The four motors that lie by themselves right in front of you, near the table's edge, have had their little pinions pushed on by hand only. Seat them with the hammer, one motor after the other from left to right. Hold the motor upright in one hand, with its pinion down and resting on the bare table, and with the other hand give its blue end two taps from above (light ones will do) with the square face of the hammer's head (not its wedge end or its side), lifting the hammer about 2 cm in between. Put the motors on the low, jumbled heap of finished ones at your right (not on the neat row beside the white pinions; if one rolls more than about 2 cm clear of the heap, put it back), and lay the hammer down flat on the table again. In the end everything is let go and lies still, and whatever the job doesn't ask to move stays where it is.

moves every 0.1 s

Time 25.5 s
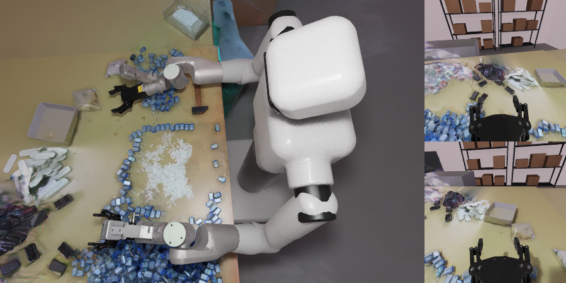C572 R408732363407527476476503597070e547726396 L418704251404526504504500600070e547729244

R506502501501497499500 L503502502499503498500
R512503502502494497500 L507504504499507496500
R525506506504487495500 L513506505497514492500
R535508507505482493500 L518509506496519489500
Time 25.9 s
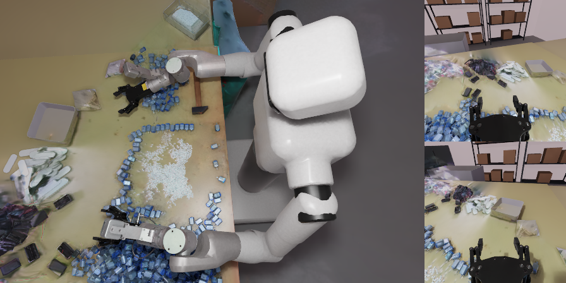C572 R416733362413533464462502593070e549724404 L422707255408535519521500598070e548725236

R546513513508477491495 L523510505493524486500
R554514514509474490495 L527514507492527484500
R556516517511473490493 L528514505489528485494
R557517516512473490500 L528516506488529485494e492433440
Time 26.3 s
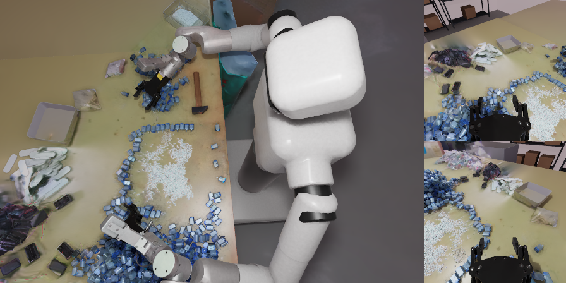C572 R437739366437548439430500572064e555711425 L434713261433556549559500581067e546709213

R556516516513473491495 L528517506486529487494e487433453
R556516515513473491500 L527518504484529488500
R556516515513473493500 L528516507484530490500
R556517516514473494500 L527513508485530492500
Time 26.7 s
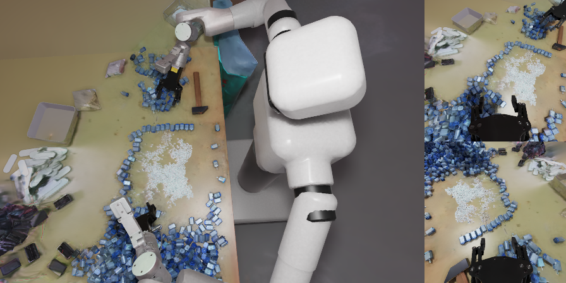C572 R460744371469565430408499539060e556695439 L447720265468576557588501548063e539688201

R558517515515472495494 L527514510485530494495
R558516513515472496495 L527514512485531496495
R551514511513475497495 L529514514486532498494e476459499
R545512510511478498500e493462514 L529514511485532499500
